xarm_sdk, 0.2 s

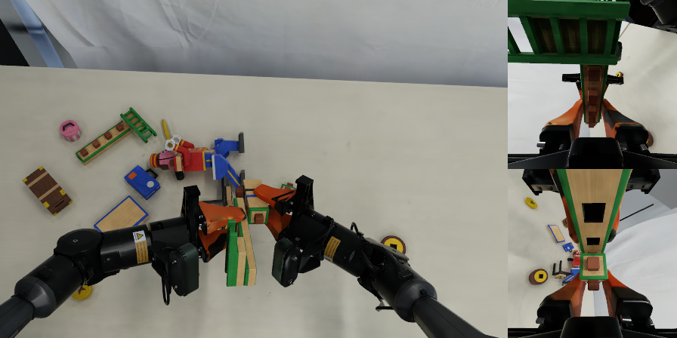R 312 -41 231, 55 81 -23, 47 -7 88, 31. L 258 -2 263, 34 -91 -24, -48 5 -88, 31. Camera -17 -42 989, 46 2 -89, 4 -100 0
right.set_servo_cartesian([312.4, -40.6, 231.1, 104.5, -24.3, 139.8])
right.set_gripper_position(262)
left.set_servo_cartesian([258.0, -2.1, 263.0, -105.2, -24.8, -153.3])
left.set_gripper_position(267)

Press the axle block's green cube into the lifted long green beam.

right.set_servo_cartesian([300.1, -24.3, 244.3, 101.5, -24.8, 144.0])
right.set_gripper_position(0)
left.set_servo_cartesian([248.7, -7.7, 266.6, -104.2, -25.2, -156.1])
left.set_gripper_position(0)
